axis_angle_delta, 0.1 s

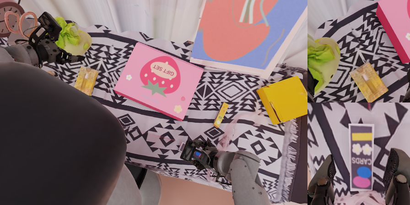R 268 -235 72, -7 53 -85, 99 13 0, 67. L 356 335 251, 78 -24 -57, -29 -96 2, 121. Camera 182 -94 1009, 18 10 -98, 52 -86 1

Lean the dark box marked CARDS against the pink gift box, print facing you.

right position: 0.1 -0.1 -1.0; gripper: 6.6
